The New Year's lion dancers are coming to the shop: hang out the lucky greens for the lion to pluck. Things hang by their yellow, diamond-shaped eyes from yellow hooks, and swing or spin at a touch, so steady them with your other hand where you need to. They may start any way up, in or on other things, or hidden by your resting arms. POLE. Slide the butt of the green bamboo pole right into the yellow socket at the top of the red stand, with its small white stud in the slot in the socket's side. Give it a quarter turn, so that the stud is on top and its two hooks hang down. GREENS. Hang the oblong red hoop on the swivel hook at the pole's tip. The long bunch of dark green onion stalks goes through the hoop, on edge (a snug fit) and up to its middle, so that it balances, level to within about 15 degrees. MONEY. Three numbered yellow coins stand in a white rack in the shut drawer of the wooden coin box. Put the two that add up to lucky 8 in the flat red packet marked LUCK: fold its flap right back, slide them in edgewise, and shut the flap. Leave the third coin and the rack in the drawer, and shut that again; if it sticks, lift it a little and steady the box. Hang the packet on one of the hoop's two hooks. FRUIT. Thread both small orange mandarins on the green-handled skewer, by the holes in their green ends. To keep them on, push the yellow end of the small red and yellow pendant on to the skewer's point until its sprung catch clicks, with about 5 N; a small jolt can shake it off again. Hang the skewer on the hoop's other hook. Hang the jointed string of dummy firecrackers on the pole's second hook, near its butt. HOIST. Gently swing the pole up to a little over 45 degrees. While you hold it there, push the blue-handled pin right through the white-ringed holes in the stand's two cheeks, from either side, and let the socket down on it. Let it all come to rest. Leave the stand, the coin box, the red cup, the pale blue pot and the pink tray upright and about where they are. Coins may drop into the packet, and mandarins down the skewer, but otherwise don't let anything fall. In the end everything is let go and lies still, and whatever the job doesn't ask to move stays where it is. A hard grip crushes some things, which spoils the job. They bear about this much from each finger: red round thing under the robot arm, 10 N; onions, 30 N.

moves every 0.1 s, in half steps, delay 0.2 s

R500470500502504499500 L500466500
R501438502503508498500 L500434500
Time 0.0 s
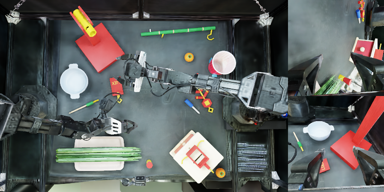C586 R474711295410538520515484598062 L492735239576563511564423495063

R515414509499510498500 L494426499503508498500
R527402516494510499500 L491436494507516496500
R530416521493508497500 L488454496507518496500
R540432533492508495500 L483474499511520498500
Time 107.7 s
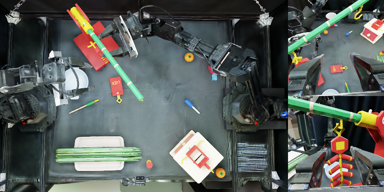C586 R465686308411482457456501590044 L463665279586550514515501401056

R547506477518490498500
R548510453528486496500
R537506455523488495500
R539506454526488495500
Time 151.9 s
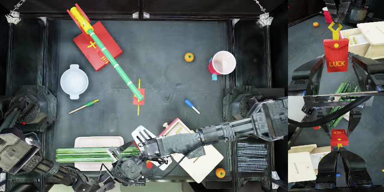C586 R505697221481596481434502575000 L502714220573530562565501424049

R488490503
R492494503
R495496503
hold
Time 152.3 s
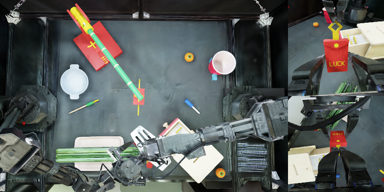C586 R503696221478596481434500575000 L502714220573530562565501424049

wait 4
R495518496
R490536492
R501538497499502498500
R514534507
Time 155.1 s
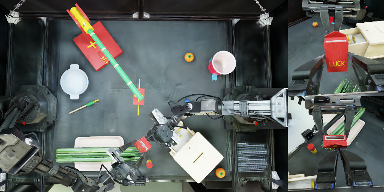C586 R505712225431546444436497577000 L502714219573530562564501423049

R510514496 L500500504
R510514496
R511514495
R510512496
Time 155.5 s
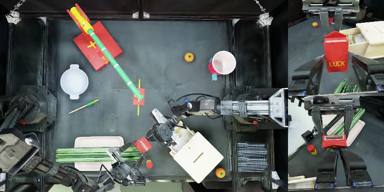C586 R505712225431545443436499577000 L502714219573530562564501423049

R506508498
R503506498
R503504498
hold
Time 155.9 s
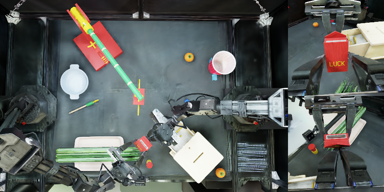C586 R505713224432545443436500577000 L502714220573530562565501424049

hold
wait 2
R519488514502498499500
R537478528503498498500
R543480530511498488517
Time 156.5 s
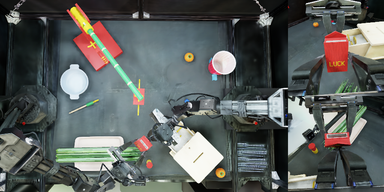C586 R507714224433547442435500576000 L502714220573530562565501424049

R542490521520498480517
R538504507527496476512
R532504498531492478500
R526502495531490478500
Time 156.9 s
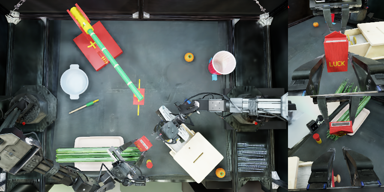C586 R516715228441560446435504576016 L502714220573530562565501424049

R524500497532490480500
R522500498532490480500
R522500498532490480500
R521500499531490478500
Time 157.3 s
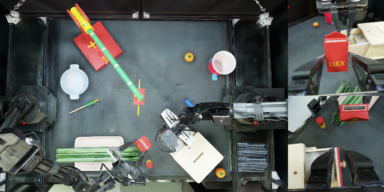C586 R523719227457579456432504573016 L502714220573530562565501424049

R519502497530490476500
R508498497520494487500
R505498497517496489500
R506498498517496489500
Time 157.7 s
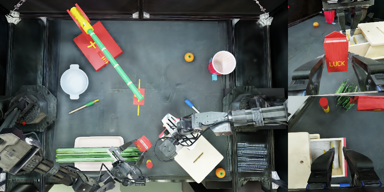C586 R529721227474591468428503569016 L502714220572530562565501424049

R507498496516496488500
R501496494510498494500
R497494495508498495500
R500496496510498494500
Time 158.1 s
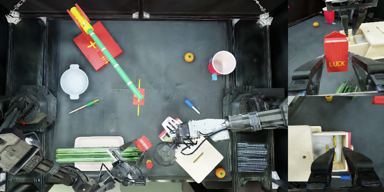C586 R532722227483596476427504568016 L502714220572530562565501424049

R500496496512498492500
R501496494512498492500
R498496494508498495500
R494492494
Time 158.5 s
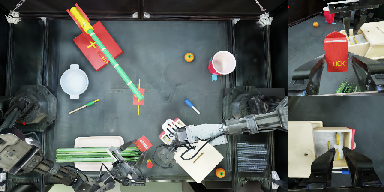C586 R535724227491598483426505567016 L502714220572530562565501424049

R488490496
R485490495
R484490494499502506500
R484488494499502506500
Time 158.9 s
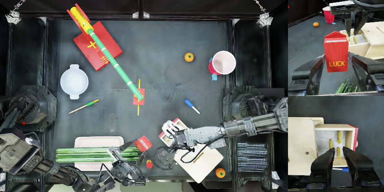C586 R536724227493599485425505566016 L502714220572530562565501424049

R490492495
R493496497
R496498498
hold
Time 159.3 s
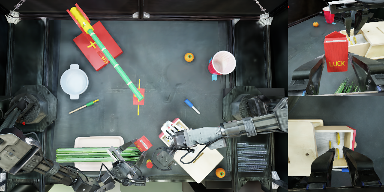C586 R534723226491598485426504567016 L502714220573530562565501424049

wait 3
R500516496500502500500
R498528494498504501500
R500532493500504500500
R508528497
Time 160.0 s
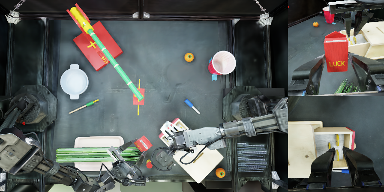C586 R533724225489598484427503568016 L502714220573530562565501424049

R511528498
R510526501
R510526501
R510524501
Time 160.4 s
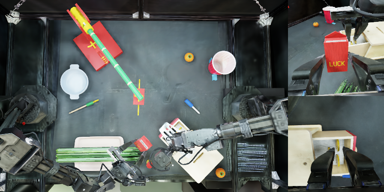C586 R532728224489598485428503569016 L502714220573530562565501424049

R510524501
R510524501
R511522502
R512516504
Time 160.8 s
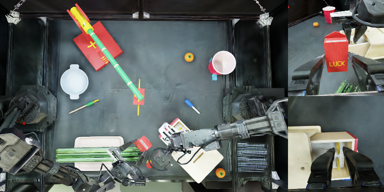C586 R532730224489598485428502569016 L502714220573530562565501424049

R512510504
R514508503
R512508504
R512508504
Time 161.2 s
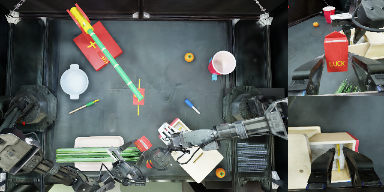C586 R532731223489598485428503569016 L502714220573530562565501424049

R508506502
R506502501
hold
hold
